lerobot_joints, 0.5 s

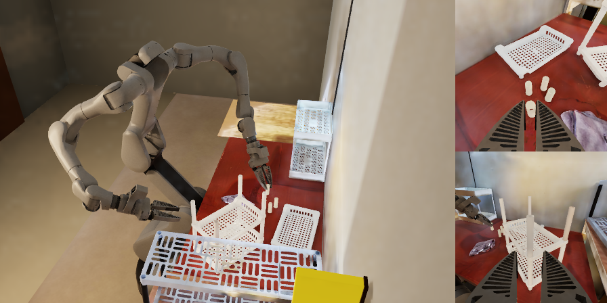R joints -134 -16 45 -114 29 7 56, 272 -386 249, 80 45 -39, 49 -87 0, 50. L joints -12 51 135 -102 -86 0 15, 539 107 89, 50 -41 -76, -64 -77 -1, 20. Camera 886 -1467 1398, -28 78 -56, 94 34 0
{"right_j1.pos": -133.9, "right_j2.pos": -16.4, "right_j3.pos": 44.7, "right_j4.pos": -114.1, "right_j5.pos": 29.4, "right_j6.pos": 7.4, "right_j7.pos": 56.4, "right_grip.pos": 42, "left_j1.pos": -12.4, "left_j2.pos": 50.9, "left_j3.pos": 135.3, "left_j4.pos": -101.7, "left_j5.pos": -85.9, "left_j6.pos": -0.5, "left_j7.pos": 15.2, "left_grip.pos": 17}

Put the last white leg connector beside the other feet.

{"right_j1.pos": -133.9, "right_j2.pos": -16.4, "right_j3.pos": 44.7, "right_j4.pos": -114.1, "right_j5.pos": 29.4, "right_j6.pos": 7.4, "right_j7.pos": 56.4, "right_grip.pos": 42, "left_j1.pos": -7.2, "left_j2.pos": 44.4, "left_j3.pos": 132.5, "left_j4.pos": -93.7, "left_j5.pos": -88.4, "left_j6.pos": -1.5, "left_j7.pos": 14.4, "left_grip.pos": 6}
